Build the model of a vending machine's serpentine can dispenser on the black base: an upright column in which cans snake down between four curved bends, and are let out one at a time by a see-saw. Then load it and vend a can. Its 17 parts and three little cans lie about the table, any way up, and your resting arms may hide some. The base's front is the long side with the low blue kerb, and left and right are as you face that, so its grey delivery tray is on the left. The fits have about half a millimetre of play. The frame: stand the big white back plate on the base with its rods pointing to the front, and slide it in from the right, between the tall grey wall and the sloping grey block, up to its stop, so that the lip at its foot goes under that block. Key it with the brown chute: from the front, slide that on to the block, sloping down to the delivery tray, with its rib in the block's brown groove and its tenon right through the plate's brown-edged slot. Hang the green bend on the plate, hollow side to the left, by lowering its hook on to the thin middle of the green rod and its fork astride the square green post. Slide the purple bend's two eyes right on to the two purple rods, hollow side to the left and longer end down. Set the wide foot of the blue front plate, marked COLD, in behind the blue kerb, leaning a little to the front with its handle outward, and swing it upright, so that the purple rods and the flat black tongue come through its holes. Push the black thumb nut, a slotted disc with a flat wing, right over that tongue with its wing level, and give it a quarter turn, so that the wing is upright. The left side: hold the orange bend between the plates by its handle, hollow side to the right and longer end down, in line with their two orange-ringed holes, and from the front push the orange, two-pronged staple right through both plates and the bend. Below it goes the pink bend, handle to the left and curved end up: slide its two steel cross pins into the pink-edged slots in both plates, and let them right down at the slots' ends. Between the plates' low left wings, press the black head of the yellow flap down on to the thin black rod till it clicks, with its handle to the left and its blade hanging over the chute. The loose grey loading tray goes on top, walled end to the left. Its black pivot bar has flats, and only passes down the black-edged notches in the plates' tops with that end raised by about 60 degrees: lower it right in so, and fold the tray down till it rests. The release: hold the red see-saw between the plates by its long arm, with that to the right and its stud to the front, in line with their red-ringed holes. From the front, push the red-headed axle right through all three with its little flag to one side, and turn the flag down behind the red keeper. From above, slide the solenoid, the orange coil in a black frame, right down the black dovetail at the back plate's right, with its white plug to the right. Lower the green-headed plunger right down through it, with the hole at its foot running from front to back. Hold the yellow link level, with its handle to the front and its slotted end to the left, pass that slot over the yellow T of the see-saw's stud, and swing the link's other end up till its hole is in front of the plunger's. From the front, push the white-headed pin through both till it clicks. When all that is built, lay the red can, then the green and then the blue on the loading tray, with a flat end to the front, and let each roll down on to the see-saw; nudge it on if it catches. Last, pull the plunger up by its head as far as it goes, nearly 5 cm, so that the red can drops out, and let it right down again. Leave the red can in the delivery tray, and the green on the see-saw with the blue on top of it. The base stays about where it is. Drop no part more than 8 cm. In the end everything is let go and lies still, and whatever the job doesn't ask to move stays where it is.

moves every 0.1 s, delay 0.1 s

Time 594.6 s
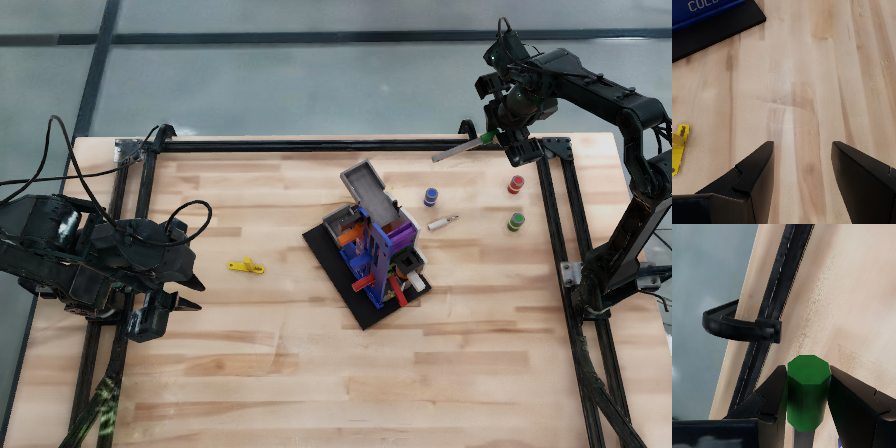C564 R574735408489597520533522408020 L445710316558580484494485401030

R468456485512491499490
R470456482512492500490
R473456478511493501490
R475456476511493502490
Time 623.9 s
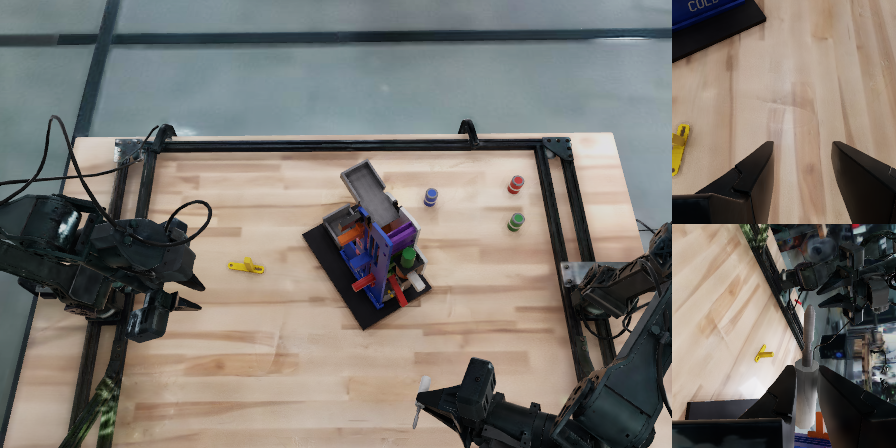C564 R523684279418543537470412537011 L445710316558580484494485401030

R487516529508510489490
R490514532506511489490
R493511526504508492490
R495515524502509493490
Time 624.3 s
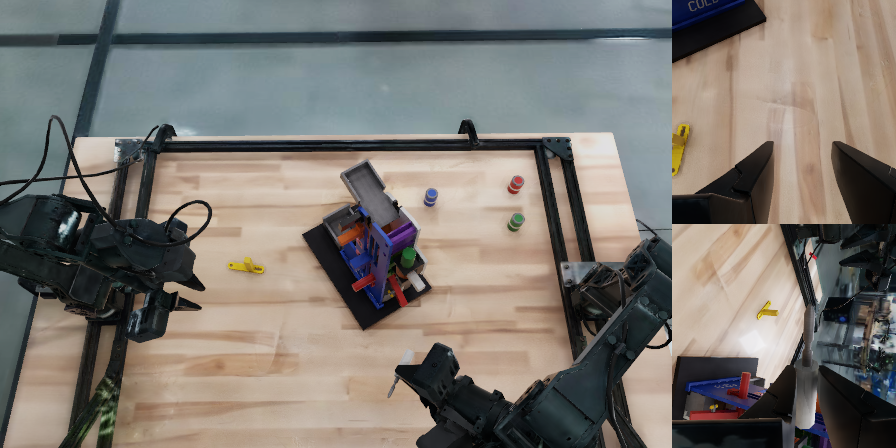C564 R518691290431550552461414532011 L445710316558580484494485401030

R496521525500510493490
R496523526500511493490
R498522521499509495490
R499519514499507497490
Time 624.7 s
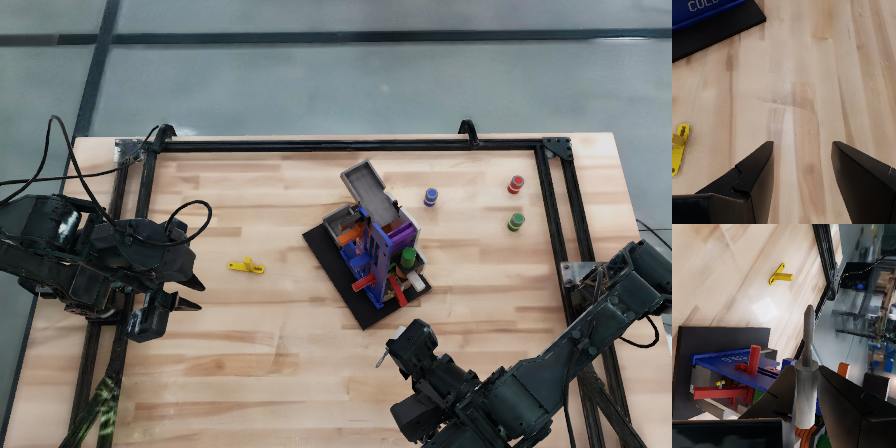C564 R517698300444555561458417537011 L445710316558580484494485401030

R499516511499506497490
R499513508499505498490
R499509506499504499490
R500508505499503499490
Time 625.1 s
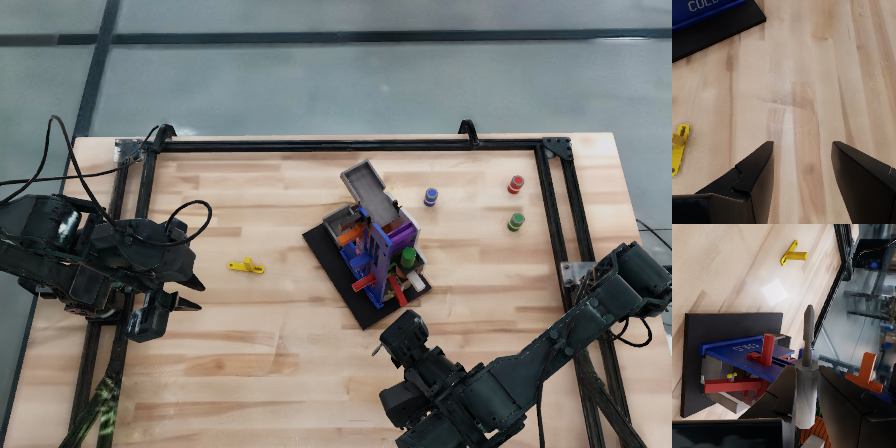C564 R516704305451558565459419541011 L445710316558580484494485401030

R500507504
R500507504500502499490
R500505503
R500504502499502499490
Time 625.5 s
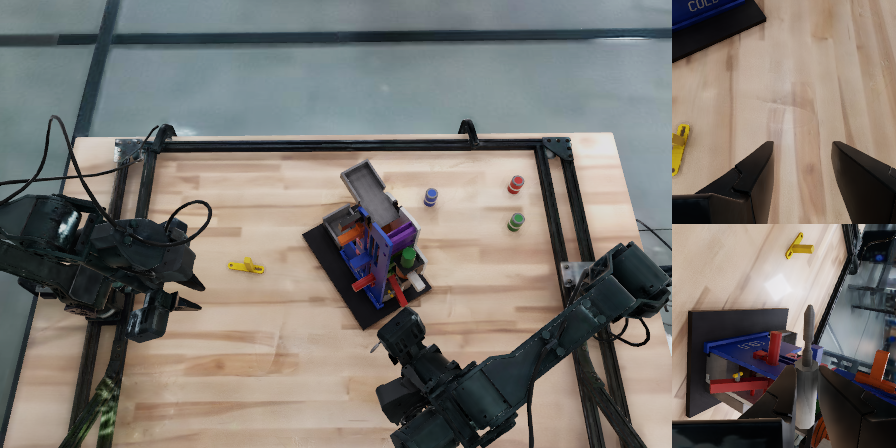C564 R517707306453559566459419543011 L445710316558580484494485401030

R500505503
R500504502500502499490
R500504502
hold
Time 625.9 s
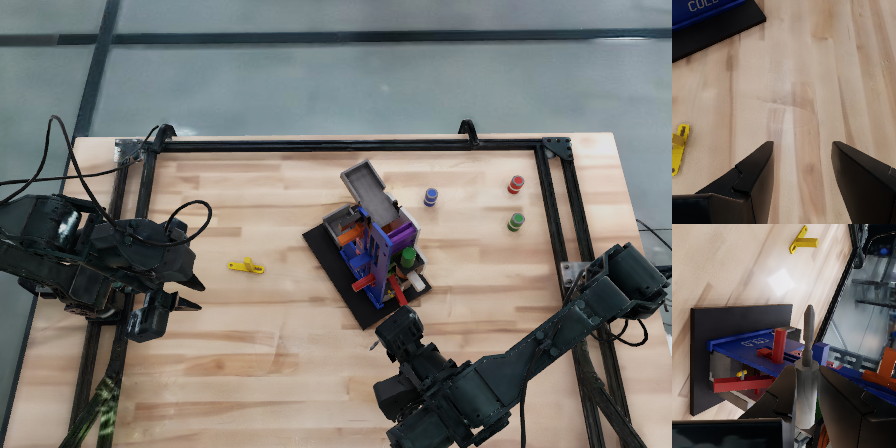C564 R517708307456560567459420544011 L445710316558580484494485401030

hold
hold
hold
L501500501
L501502502502501500500
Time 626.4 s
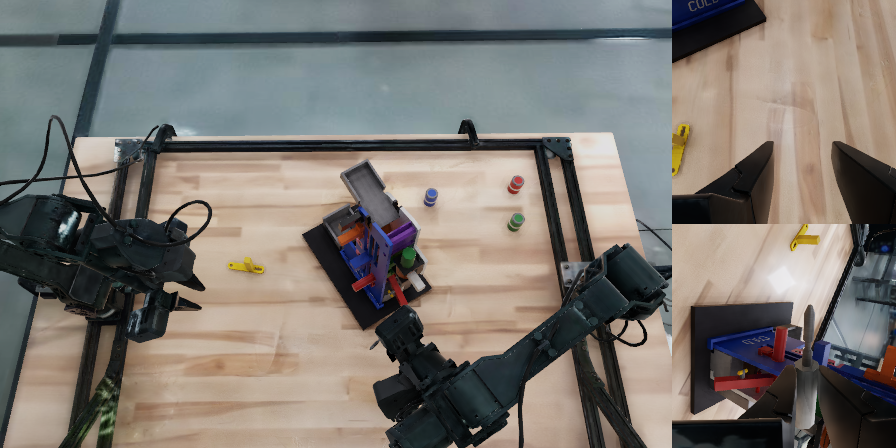C564 R517709308456560567459420544011 L445710316558580485495485401030

L503503503505503501500
L504505504508506502500
L505507506510507502500
L506508507512509502500
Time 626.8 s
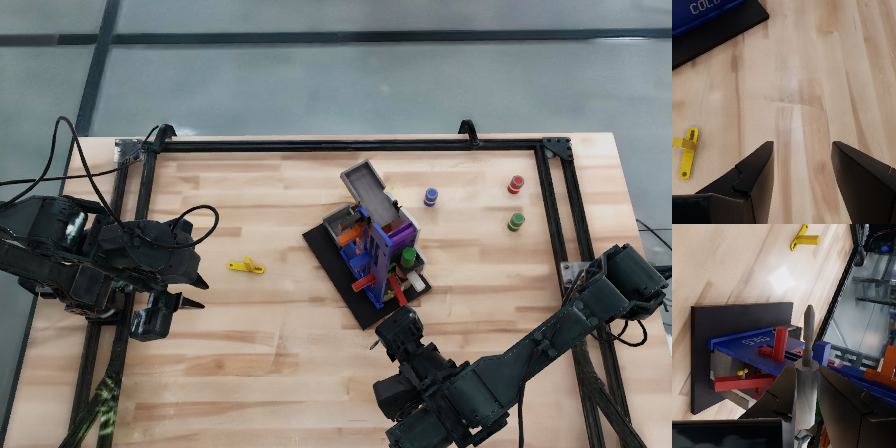C564 R517709307456560567459420544011 L446711318556582487489492401030

L507510509513510503500
L508511510514512504500
L508512512516514505500
L508512513517516505500
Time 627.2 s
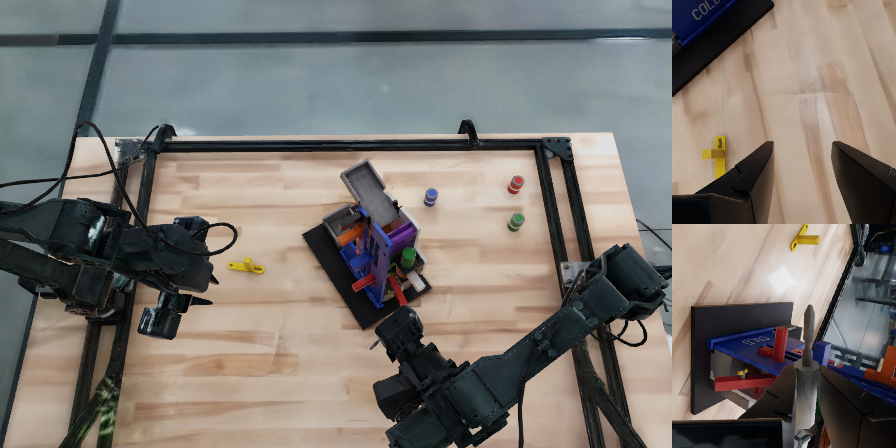C564 R517709307456560567459420544011 L448716322551586494474508404030

L508513513518517506500
L507515513518517508500
L507515514518518509500
L507515515517520509500
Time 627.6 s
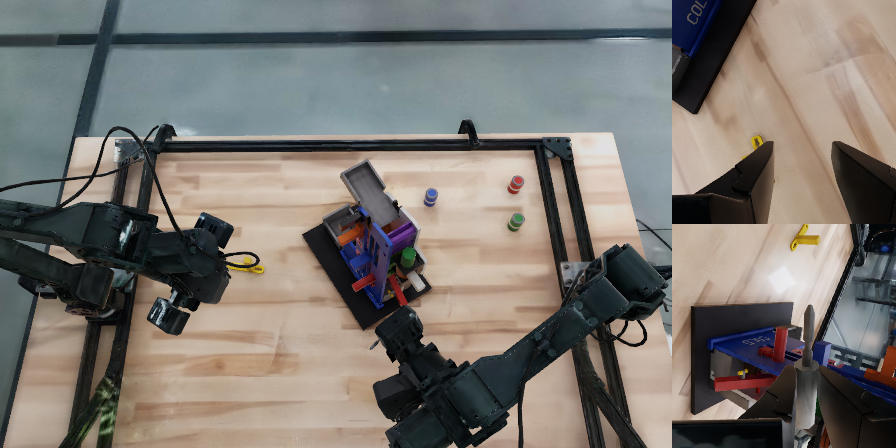C564 R517709307456560567459420544011 L451721327542591504451526417030

L506516516517521510500
L506516516516521511500
L504517516515521512500
L504516516515521513500
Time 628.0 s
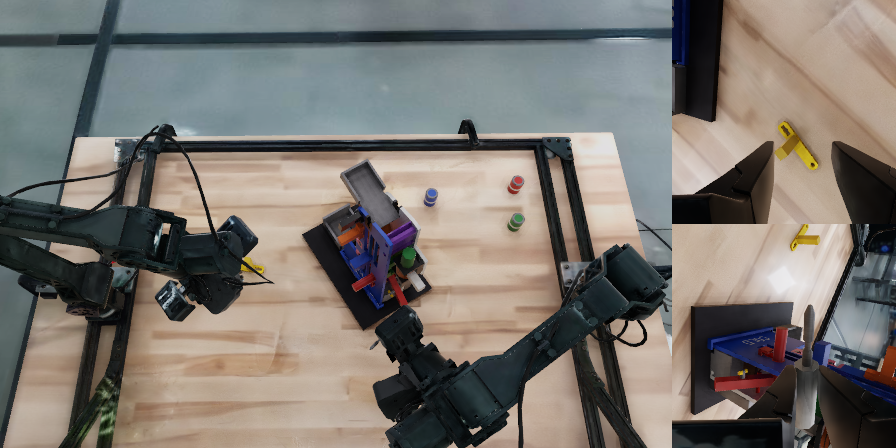C564 R517709307456560567459420544011 L453728334531594514425533442030

L503516515514521513500
L502516515512520513500
L502515514511520513500
L501514514510519513500
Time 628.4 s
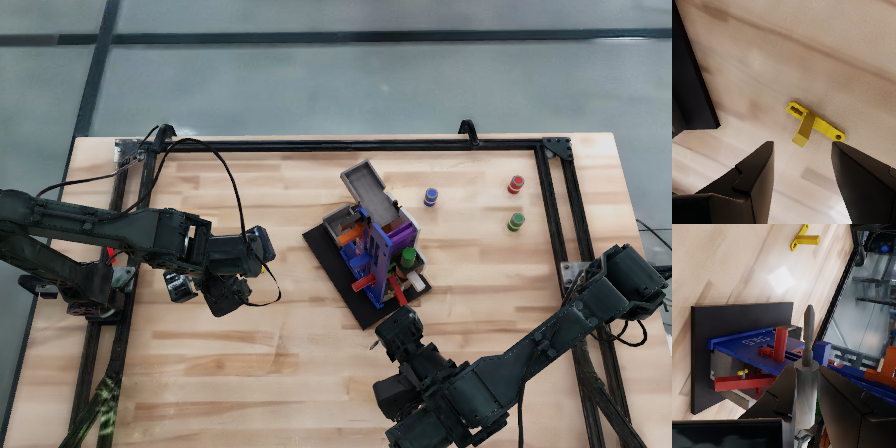C564 R517709307456560567459420544011 L454734340519596523407525472030

L501513512509518513500
L500512511508517512500
L500511511507515511500
L500509510505513510500
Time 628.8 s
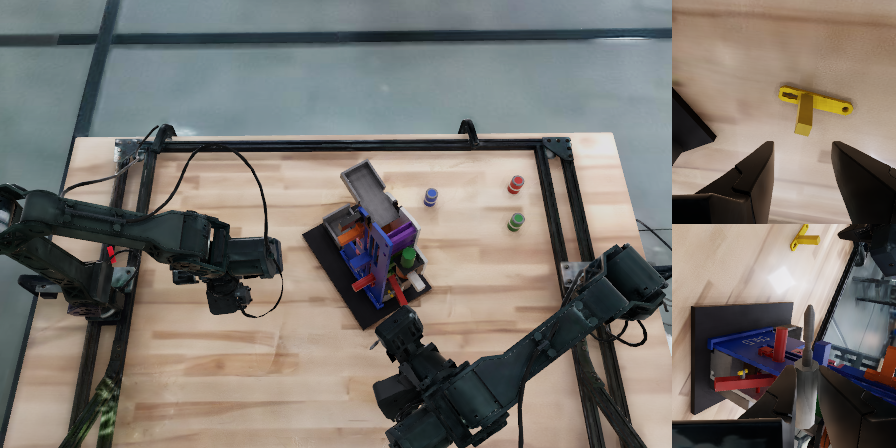C564 R517709307456560567459420544011 L454739345509595530401510498030

L499508508504511509500
L500506506503509507500
L500505505502506505500
L500503503501504503500
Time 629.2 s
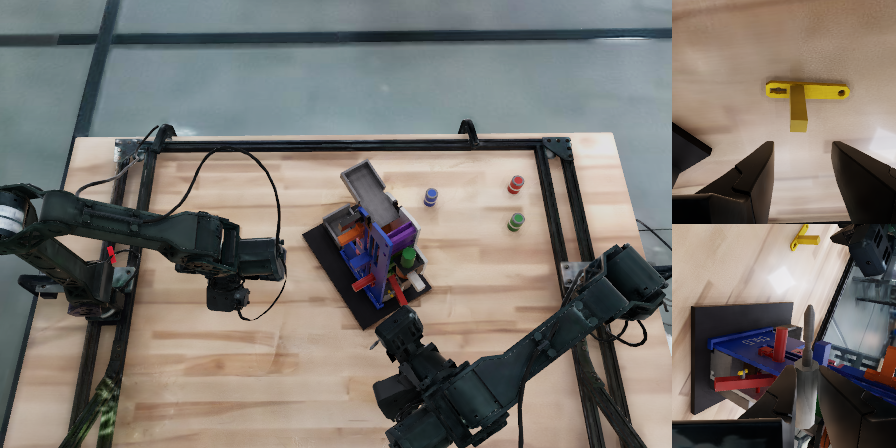C564 R517709307456560567459420544011 L453742347503594534401499513030

hold
hold
hold
hold
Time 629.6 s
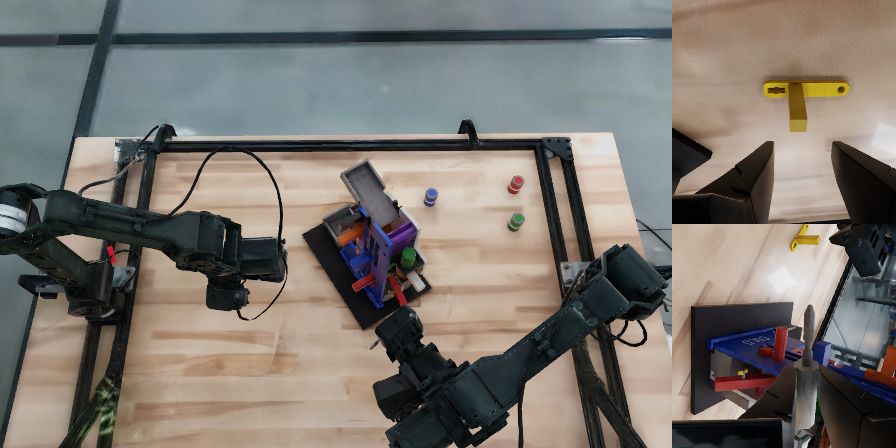C564 R517709307456560567459420544011 L453742348502594534401497515030

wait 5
L500505502500500500506
L501509504500500500506
L501510504
L501509503
L501508503
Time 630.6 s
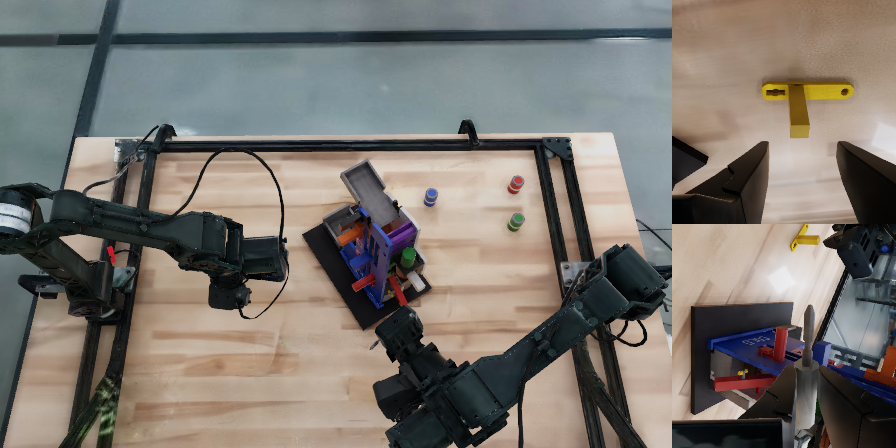C564 R517709307456560567459420544011 L453746349502594534401497515035

L500508503
L501506503
L501506502
L501505502
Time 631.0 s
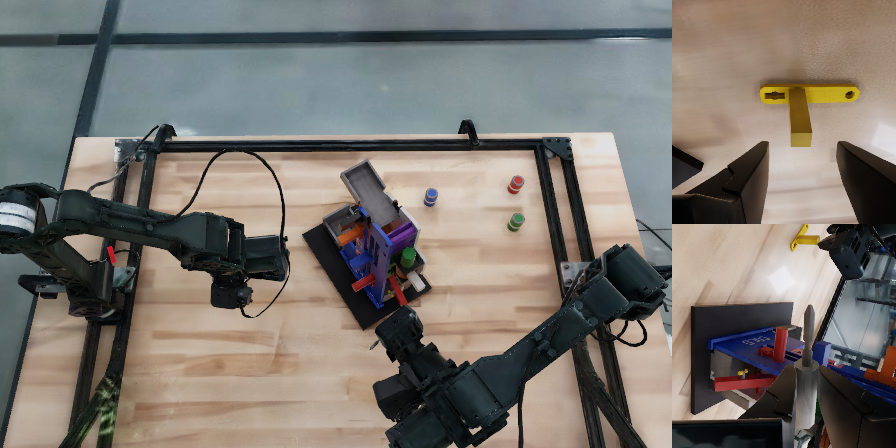C564 R517709307456560567459420544011 L453748351502594534401497515035

L500505502
L500505501
L501505501
L501505501
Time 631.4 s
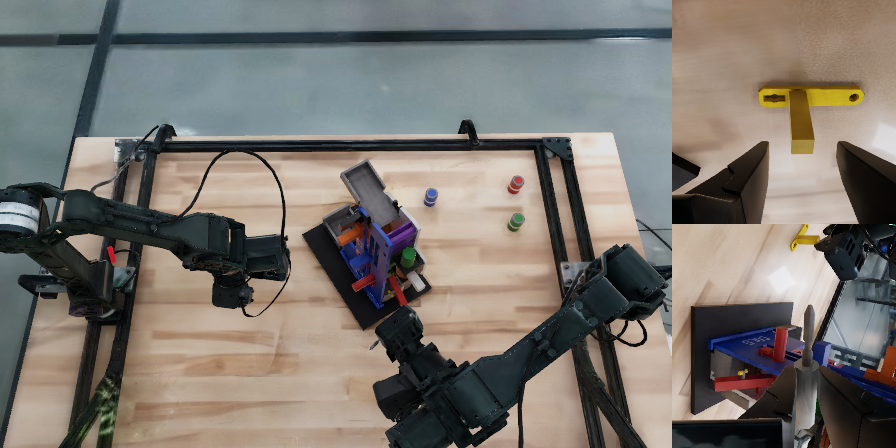C564 R517709307456560567459420544011 L454750351502594534401497515035

L500504502501500500500
L500504502
L500504502
L500505501
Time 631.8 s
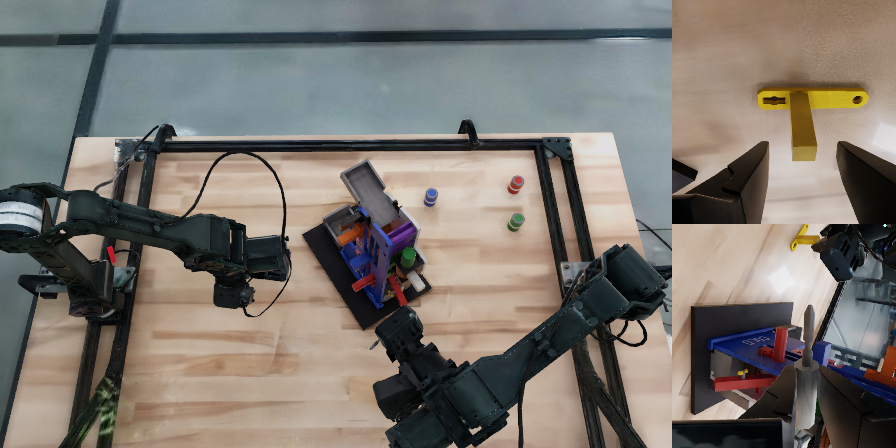C564 R517709307456560567459420544011 L454752352502594535401497515035

L500505501
L500505502
L500503502
L500501500500501500465
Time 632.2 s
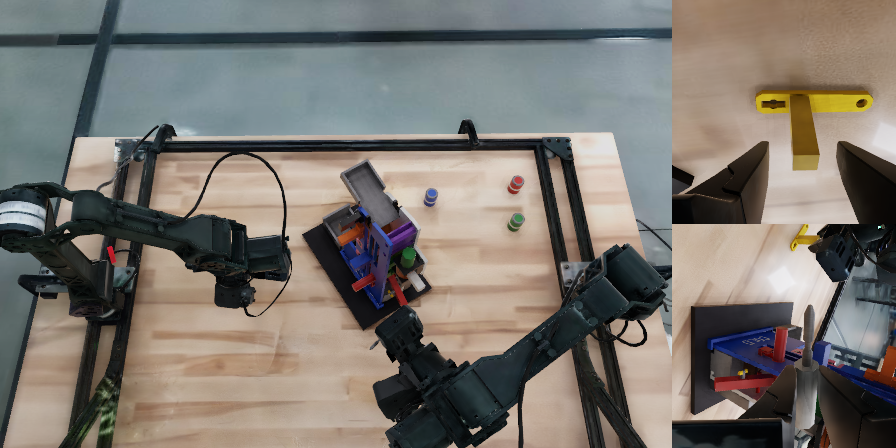C564 R517709307456560567459420544011 L454754353502594535401497515035

L500500499500501500465
L500500500500500500478
L501500500500500500490
L500500500500500500490
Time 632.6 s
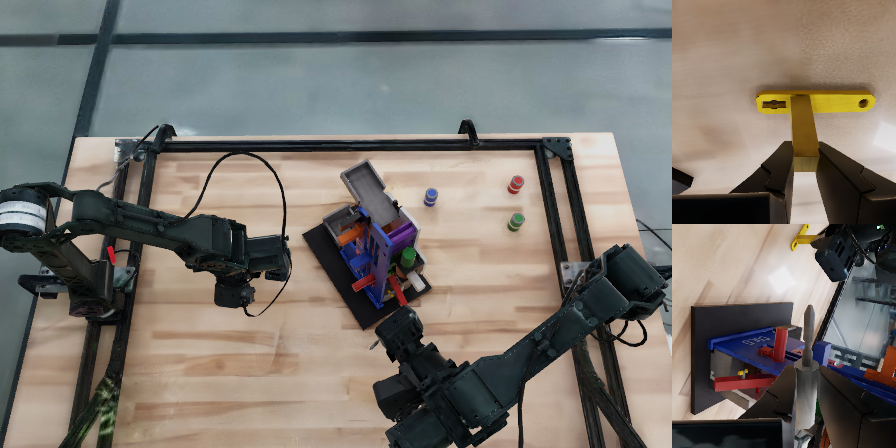C564 R517709307456560567459420544011 L454754353502594535401496516012

L500500500500500500490
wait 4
L500492500
L500484500
L506478498500498497490
L510476495500495494490
L514485494499494491490
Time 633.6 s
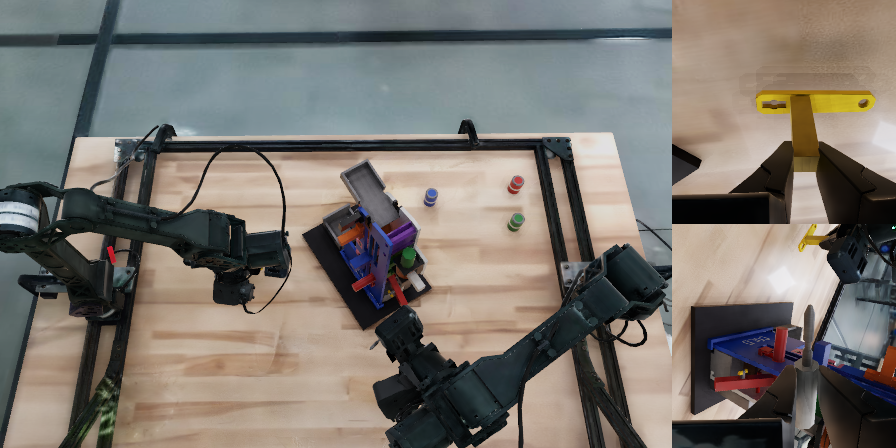C564 R517709307456560567459420544011 L455748352503594535401498514012

L514494494499493491490
L514499494500493492490
L512499494500494493490
L512499494499494493490
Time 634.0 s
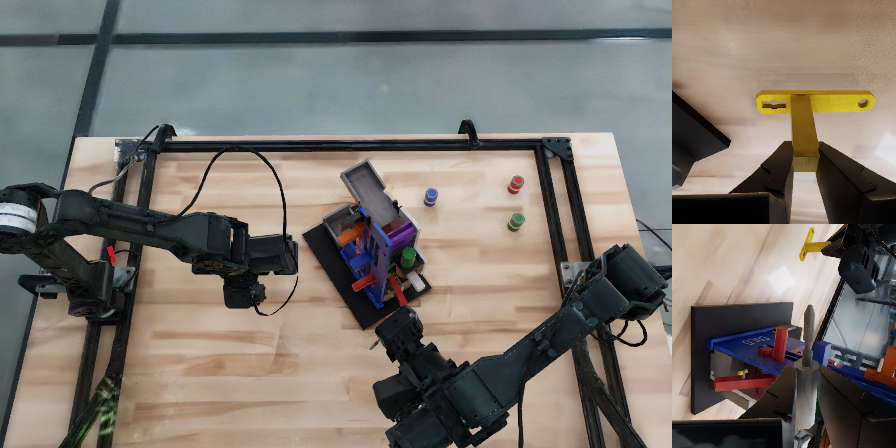C564 R517709307456560567459420544011 L460745350511593535401509505012

L513499493499494492490
L513499492499494491490
L512499493499494492490
L511499493498494493490
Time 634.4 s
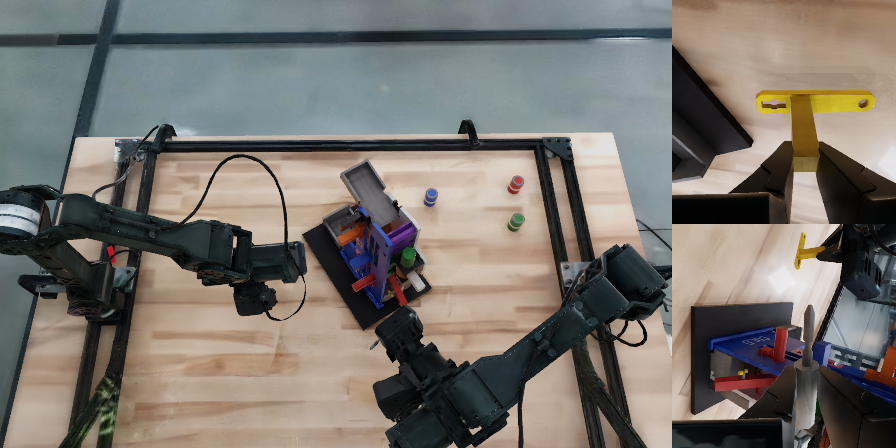C564 R517709307456560567459420544011 L465745347518592536402520497012

L512499492497494493490
L513498492498493492490
L511498493498494492490
L511498492498494492490
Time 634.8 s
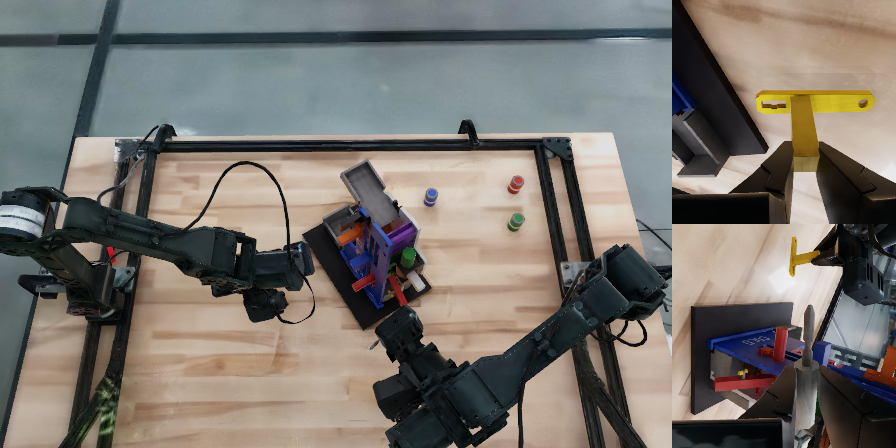C564 R517709307456560567459420544011 L470745344524591535405530487012

L511498491497494492490
L513498490497494492490
L511498492497495493490
L510498493497495493490
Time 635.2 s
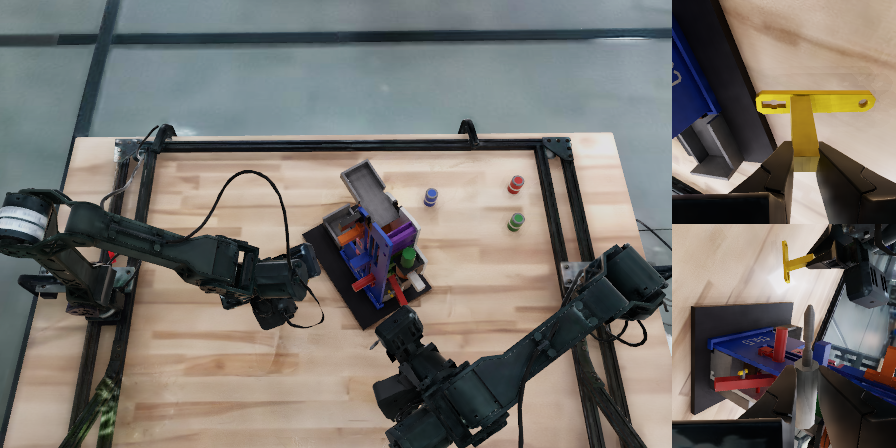C564 R517709307456560567459420544011 L475744341530589535410539479012

L511498492497494492490
L512498491496493492490
L510498492497494493490
L510498493497494493490
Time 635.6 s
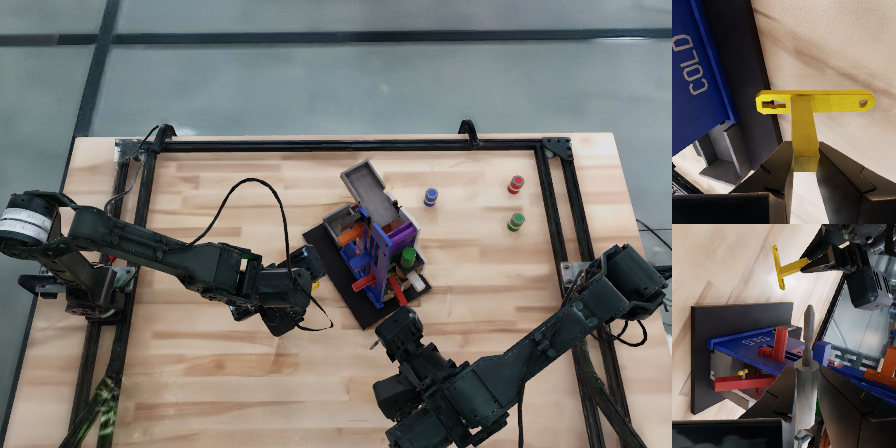C564 R517709307456560567459420544011 L479743337537587534417547470012

L511498491496494492490
L512498490495493491490
L509497493496495493490
L509498493497495494490
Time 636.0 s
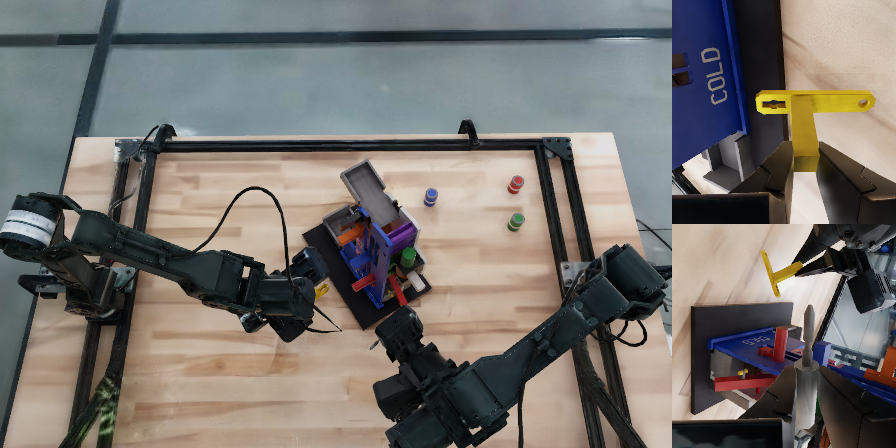C564 R517709307456560567459420544011 L483743334543584533425553461012

L511498492496494492490
L512498490495492491490
L507499495496495494490
L508499495496495494490
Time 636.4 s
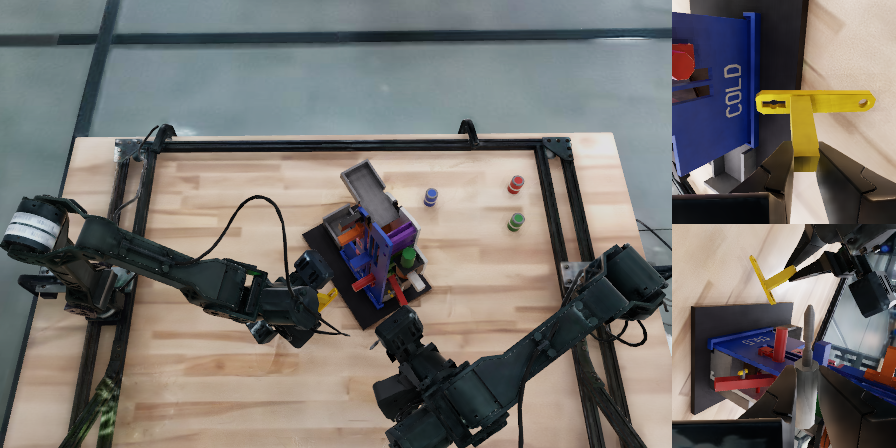C564 R517709307456560567459420544011 L487742331548581532434558452012

L510499493495493492490
L511499491495493491490
L512498492494492490490
L512498492493492490490
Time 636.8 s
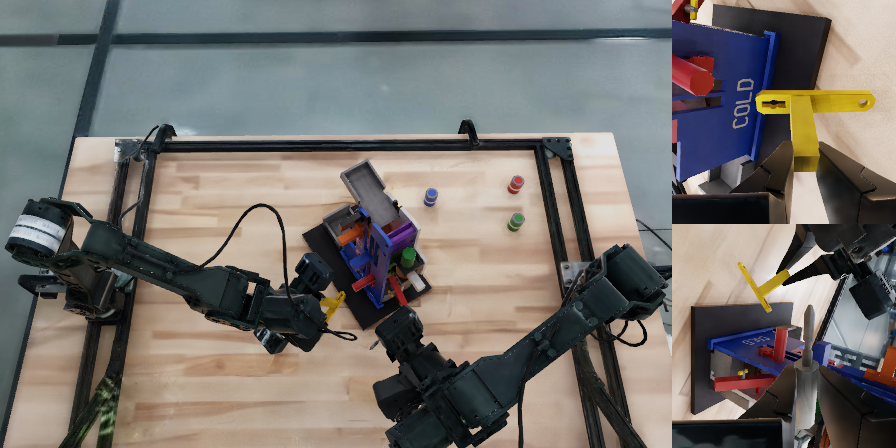C564 R517709307456560567459420544011 L491742328554578532445561443012

L510499493494493492490
L510499493494492491490
L512498492493491489490
L509498494494493491490
